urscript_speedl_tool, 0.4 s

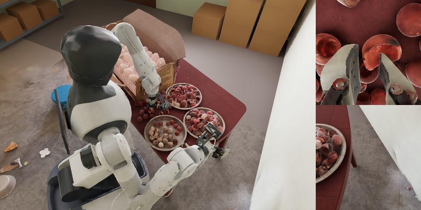R 279 836 518, 76 27 59, 60 3 -80, 126. L -36 1091 930, 1 100 0, -67 0 -75, 18. Camera 1123, 0 75 66, 100 0 0

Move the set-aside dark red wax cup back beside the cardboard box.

speedl(in_tool([0.000, 0.000, 0.000, 0.00, 0.00, 0.00]), a=5) # right
rq_move(0) # right
speedl(in_tool([0.000, 0.000, 0.009, 0.01, -0.01, 0.01]), a=5) # left
rq_move(255) # left
